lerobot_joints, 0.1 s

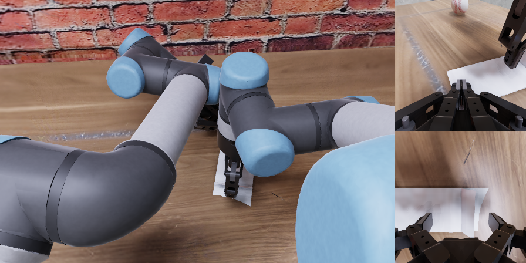R joints -176 -59 101 -131 -90 109, 597 -75 34, -1 0 -100, -96 27 1, 85. L joints -200 -20 41 -90 -146 115, 736 -96 23, -47 -71 -52, -83 56 -1, 1. Camera 93 60 799, 63 -8 -77, -12 -99 0
{"right_j1.pos": -176.2, "right_j2.pos": -59.2, "right_j3.pos": 100.9, "right_j4.pos": -131.1, "right_j5.pos": -89.8, "right_j6.pos": 109.5, "right_grip.pos": 100, "left_j1.pos": -199.8, "left_j2.pos": -20.3, "left_j3.pos": 40.9, "left_j4.pos": -89.7, "left_j5.pos": -145.7, "left_j6.pos": 115.1, "left_grip.pos": 1}

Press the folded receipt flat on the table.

{"right_j1.pos": -176.7, "right_j2.pos": -58.7, "right_j3.pos": 99.6, "right_j4.pos": -129.4, "right_j5.pos": -89.4, "right_j6.pos": 108.9, "right_grip.pos": 100, "left_j1.pos": -199.9, "left_j2.pos": -20.2, "left_j3.pos": 40.9, "left_j4.pos": -89.7, "left_j5.pos": -145.6, "left_j6.pos": 115.1, "left_grip.pos": 0}
